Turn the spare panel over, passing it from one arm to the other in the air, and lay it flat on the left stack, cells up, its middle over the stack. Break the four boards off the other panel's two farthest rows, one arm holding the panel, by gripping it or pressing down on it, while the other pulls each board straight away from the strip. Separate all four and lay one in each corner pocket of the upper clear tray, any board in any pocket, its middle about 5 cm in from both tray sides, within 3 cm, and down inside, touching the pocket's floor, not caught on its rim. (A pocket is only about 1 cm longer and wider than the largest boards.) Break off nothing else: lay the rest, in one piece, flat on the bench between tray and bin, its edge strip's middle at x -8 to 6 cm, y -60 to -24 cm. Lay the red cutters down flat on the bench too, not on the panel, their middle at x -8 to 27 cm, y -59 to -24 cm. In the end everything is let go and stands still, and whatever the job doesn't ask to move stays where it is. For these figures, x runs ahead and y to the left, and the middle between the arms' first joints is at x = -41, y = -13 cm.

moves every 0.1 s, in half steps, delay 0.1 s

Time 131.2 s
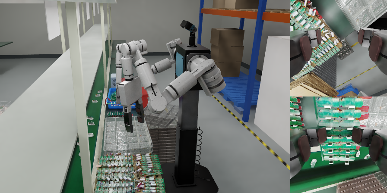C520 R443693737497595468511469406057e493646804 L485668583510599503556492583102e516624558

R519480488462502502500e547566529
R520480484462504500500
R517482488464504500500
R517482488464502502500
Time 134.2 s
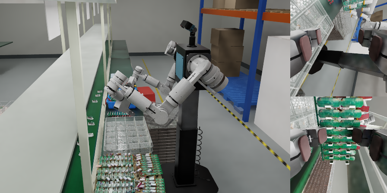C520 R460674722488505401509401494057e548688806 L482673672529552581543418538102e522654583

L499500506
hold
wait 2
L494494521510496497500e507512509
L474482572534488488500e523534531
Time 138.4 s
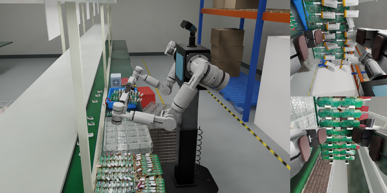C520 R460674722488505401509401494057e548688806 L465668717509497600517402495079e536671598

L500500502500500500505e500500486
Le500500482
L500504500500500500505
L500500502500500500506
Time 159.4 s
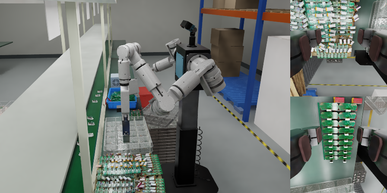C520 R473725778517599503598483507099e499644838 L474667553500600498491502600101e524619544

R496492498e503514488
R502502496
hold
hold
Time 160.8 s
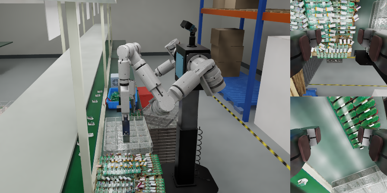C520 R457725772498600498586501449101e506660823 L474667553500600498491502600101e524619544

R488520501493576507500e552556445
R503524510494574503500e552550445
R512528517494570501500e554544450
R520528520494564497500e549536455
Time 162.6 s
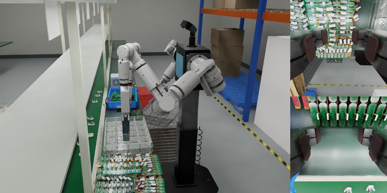C520 R458735778491600499507499400101e526678804 L473668553500600498492502600072e524619544

R500504500 L502500496500500500470
R500504500 L500500500500500500470
R500504500
R500504500 L500500502500500500494
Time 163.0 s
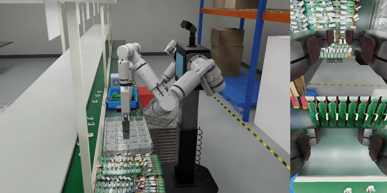C520 R458735778491600499507499400101e526678804 L474668553500600498492502600041e525619543

R500506500 L500500500500500500495
R500504500 Le507492489
Le507494491
hold
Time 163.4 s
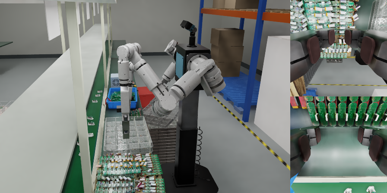C520 R458736778491600499507499400101e526678805 L474668553500600498492502600034e526618542

hold
hold
hold
hold
R500502500
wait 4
L490508521502506500500e495506508
L463534576506522501500e479520530
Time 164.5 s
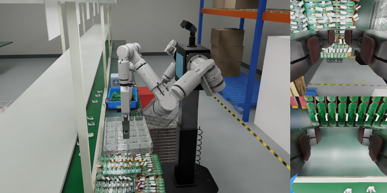C520 R458736778491600499507499400101e526678805 L473668553500600498492502600035e525618543

L435566654512542503500e461540562
L425590727518560504500e450554593
L433600794521574506500e445562619
L461594840527578509500e453564638
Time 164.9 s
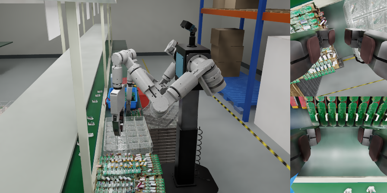C520 R458736778491600499507499400101e526678805 L459683592498600509529492596035e518626556

L489552708517546506500e474540586
L512538717517546508500e482536589
L531540821529568515500e482544631
L535522709519544508500e490528587
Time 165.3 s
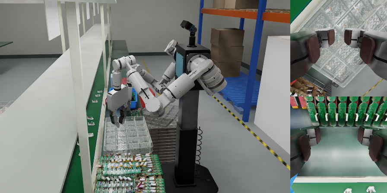C520 R458736778491600499507499400101e526678805 L456695650498596527568482571035e511635579

L546506686517538508500e497520580
L565494751527550513500e498522606
L579484732525546511500e503520599
L552486630515526508500e506510559
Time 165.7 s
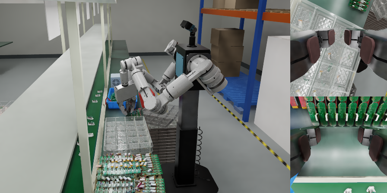C520 R458736778491600499507499400101e526678805 L468696700502590543590479539035e510641600

L521494547506510503500e504506521
L505500507
hold
hold
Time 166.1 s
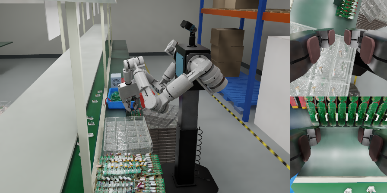C520 R458736778491600499507499400101e526678805 L473695711504588547593480531035e511643607

hold
L504518523504504500500e505512507
L514560574510512505500e522536523
L531602624515522510500e538560538
L546620646519526512500e549568548
L552608632519524512500e550562544
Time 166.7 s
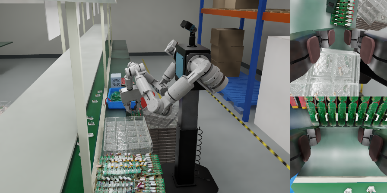C520 R458736778491600499507499400101e526678805 L476709730504584554597484518035e516650611

L541572585511516507500e535540530
L521530530504506502500e515514514
L505506507
hold
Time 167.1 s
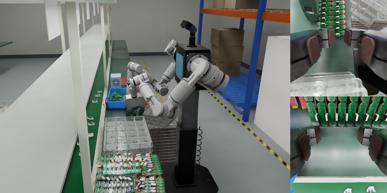C520 R458736778491600499507499400101e526678805 L483722745506580559599487507035e522658617

hold
hold
L497512510e503502508
L495540524500498500500e512508521
L499546526e513510524
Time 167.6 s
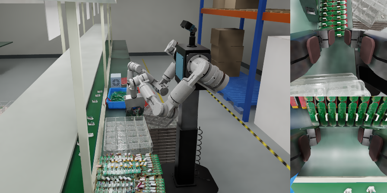C520 R458736778491600499507499400101e526678805 L481724746505580560599488508035e523658618

L503522512e507504513
L502504504
hold
hold
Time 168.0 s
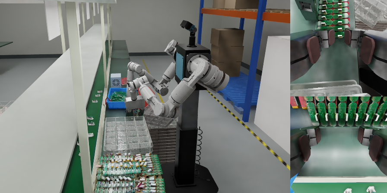C520 R458736778491600499507499400101e526678805 L481729749505580560599488508035e524659620

hold
L502506502
L501510506
L501508506
L501508506
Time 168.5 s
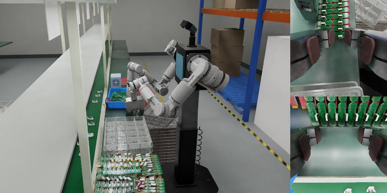C520 R458736778491600499507499400101e526678805 L481730750505580560599488508035e525659621

L501508508
L501508506
L502506504500500500495
L500506504500500500495
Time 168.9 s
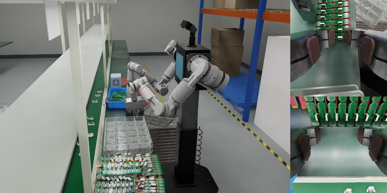C520 R458736778491600499507499400101e526678805 L482731751505580560599488508032e525660622

L500504504e509506511
L500502502500500500492e509506511
L502502504500498498493
L502502502500500500496
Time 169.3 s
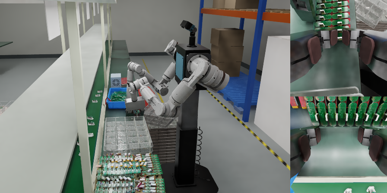C520 R458736778491600499507499400101e526678805 L482732752505580560599488508021e526660623

L500502502
L500502500500500500506
hold
hold
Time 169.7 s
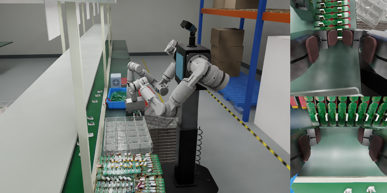C520 R458736778491600499507499400101e526678805 L482733752505580560599488508015e526660624

hold
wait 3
L502500500
L504500500
L506500503
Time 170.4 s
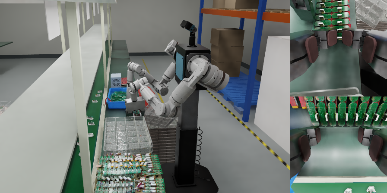C520 R458736778491600499507499400101e526678805 L482733752505580560599488508015e526661624

L506500501
L504500500
L504500500
L506500501
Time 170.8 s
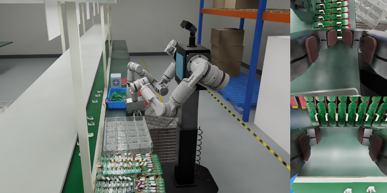C520 R458736778491600499507499400101e526678805 L482732752505580560599488508015e527661624

L506500501
L506502501
hold
L504500500
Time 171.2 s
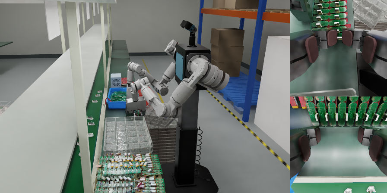C520 R458736778491600499507499400101e526678805 L484732753505580560599488508015e527662624

hold
L504500500
L504502500
hold
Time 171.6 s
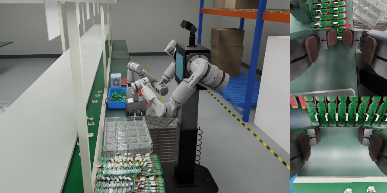C520 R458736778491600499507499400101e526678805 L485732753505580560599488508015e527662623

hold
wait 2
L502498480494500499500e492494495
L506494444486500498500e482484484
L505492438484500498500e480484482
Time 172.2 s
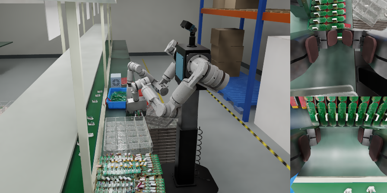C520 R458736778491600499507499400101e526678805 L486733749506582557599487509015e527661623

L499494470492500499500e489490493
L498498496
hold
hold
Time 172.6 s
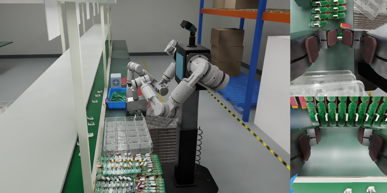C520 R458736778491600499507499400101e526678805 L486732743506585552599487510015e523658621

hold
L490450495e481480494
L478346479500500504500e441430485
L480278462497502510500e420392477
L492318463497506512500e435402483
L496422483499504506500e473456493
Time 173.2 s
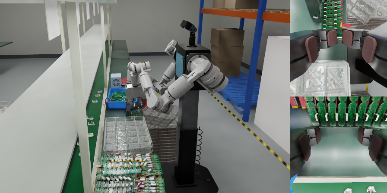C520 R458736778491600499507499400101e526678805 L484700738504586551599490509015e514646618

L496486496
hold
hold
hold
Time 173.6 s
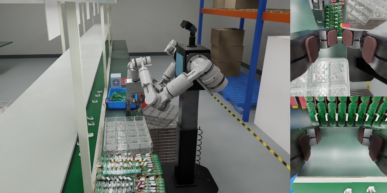C520 R458736778491600499507499400101e526678805 L483694736503586551599492508015e511640617

hold
L504502482494498499500e496492502
L515504439478492496500e486470502
L520500392462486496500e475444505
L513488365456482499500e471432505
L502480371460482502500e477436506
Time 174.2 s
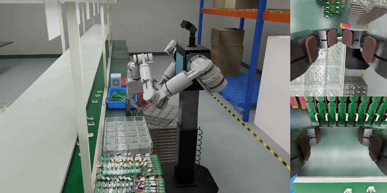C520 R458736778491600499507499400101e526678805 L487695718503595532598491519015e508634618

L496482411472488503500e485456506
L496490467490496503500e494480503
L498498496
hold
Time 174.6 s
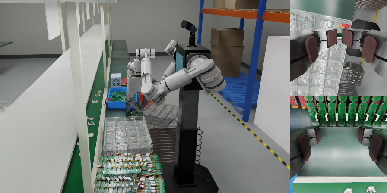C520 R458736778491600499507499400101e526678805 L487692704500599517596496526015e505626618

hold
hold
L498516502e504512502
L498550504e514540504
L500556504500498500500e516544502
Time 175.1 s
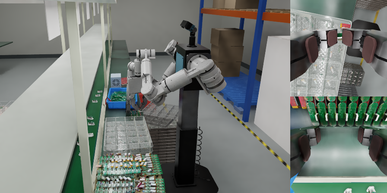C520 R458736778491600499507499400101e526678805 L487695704500599517596496526015e505627618

L504530500e508522501
L502508500
hold
hold
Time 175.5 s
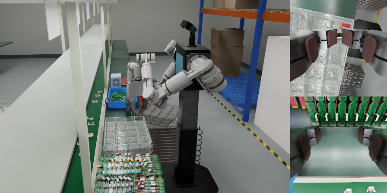C520 R458736778491600499507499400101e526678805 L487701704500599517596496527015e508634618

hold
L498522500e510520503
L496566500e527560507
L500578498e533566508
L506540499e518534504
L504510500
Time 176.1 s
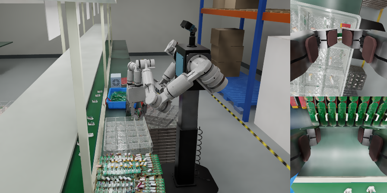C520 R458736778491600499507499400101e526678805 L486712704500599516596496528015e512642619

hold
hold
hold
L500498500500500500512
L500496500500500500512
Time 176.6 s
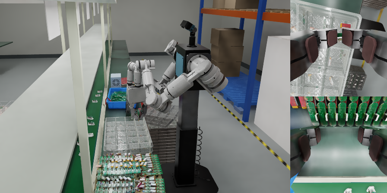C520 R458736778491600499507499400101e526678805 L486713704500599516596496528019e512643619

L500494500500500500505
L500490500500500500505
L498470500
L498450500e492478517
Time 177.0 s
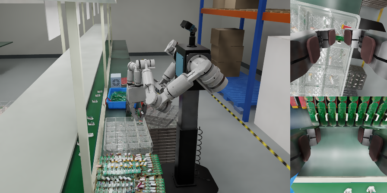C520 R458736778491600499507499400101e526678805 L486711704500599516596496527029e512641620

L498426502500500500507e487462523
L500410504500500500507
L498444504
L498486502
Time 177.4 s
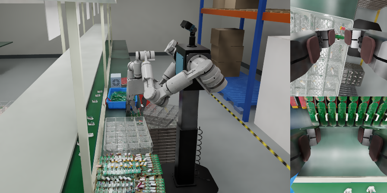C520 R458736778491600499507499400101e526678805 L486696704500599516596496527034e509634624

hold
hold
hold
hold
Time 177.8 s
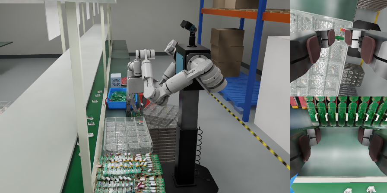C520 R458736778491600499507499400101e526678805 L486694705499599517596496527035e509633624

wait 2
L499502510502502498500e500500498
L494506536510506497500e497500492
L485508563520512498500e496500481
L473508580526514499500e495498475
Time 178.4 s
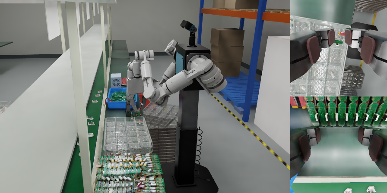C520 R458736778491600499507499400101e526678805 L485696710502597522597493523035e509633623

L462506586528514499500e493496475
L454498586530512503500e493496475
L450492573528508505500e495498473
L454492553522506504500e496498479
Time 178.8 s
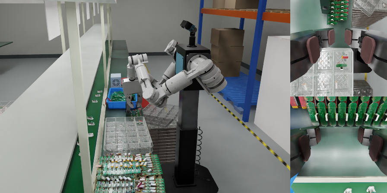C520 R458736778491600499507499400101e526678805 L477696729504590543599491511035e507633618

L469494529514504504500e497498488
L489498509e499500494
hold
hold
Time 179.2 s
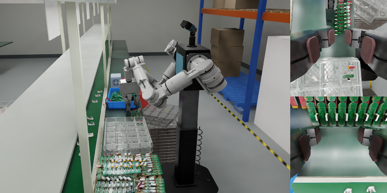C520 R458736778491600499507499400101e526678805 L472695735503586551599492508035e507633616

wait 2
L497518512502498498500e506510505
L488570537509498495500e519538514
L486628557513500493500e536566522
L496662558513498495500e545578527
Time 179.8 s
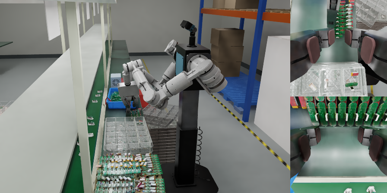C520 R458736778491600499507499400101e526678805 L469705740504584555599490508035e509638617

L507660545509498495500e548574523
L513610526504498496500e534546518
L511546509e514520504
L504510500
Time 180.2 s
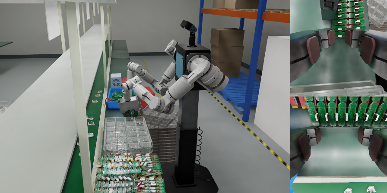C520 R458736778491600499507499400101e526678805 L470732748505580559599488508035e517650621

hold
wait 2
L500504504
L497508506
L498508504
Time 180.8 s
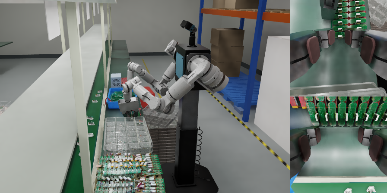C520 R458736778491600499507499400101e526678805 L469733749505580559599487509035e517650622

L499506506
L501506506
L502506504e509508511
L502506504500500500495e509508511
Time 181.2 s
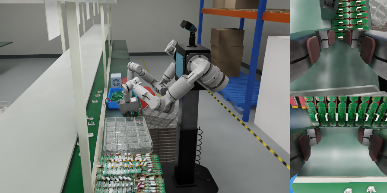C520 R458736778491600499507499400101e526678805 L469734750505580559599488509035e518650623

L502504504502500500495
L502502502500500500491
L502504502500500500492
L500502504500500500496
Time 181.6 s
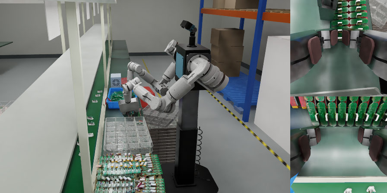C520 R458736778491600499507499400101e526678805 L469735751505580560599488508021e519651624

L500502500500500500495
hold
hold
hold
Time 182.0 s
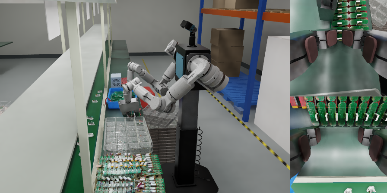C520 R458736778491600499507499400101e526678805 L470735751505580560599488508015e519651625

hold
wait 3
L502502500
L504500500
L504500500
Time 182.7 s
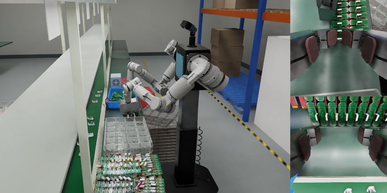C520 R458736778491600499507499400101e526678805 L470735751505580560599488508015e519651625

L504500502
L504500500
L504500500
L506500501
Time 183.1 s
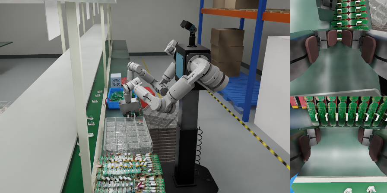C520 R458736778491600499507499400101e526678805 L470735751504580560599488508015e519652624

L506500501
L506500501
L506500503
L506502503e507504509
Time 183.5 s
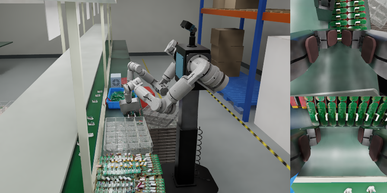C520 R458736778491600499507499400101e526678805 L471735751504580560599488508015e520653624

L504502500
hold
hold
hold
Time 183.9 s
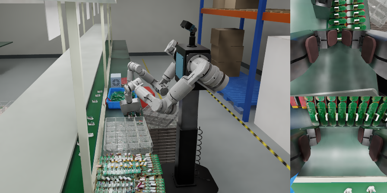C520 R458736778491600499507499400101e526678805 L472736751505580560599488508015e520653624

hold
L502498480494500499500e492492495
L506492444484500498500e480480482
L505490440484500498500e478480477
L497494472494500499500e489490489
L499498494
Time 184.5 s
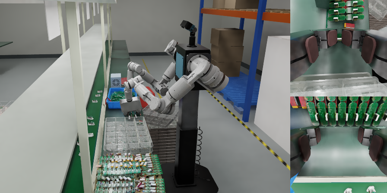C520 R458736778491600499507499400101e526678805 L473734742506585553599487510015e518651621

L500500500
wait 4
L490448495e483478494
L480336478500502504500e452428479
L482266460497504510500e435392465
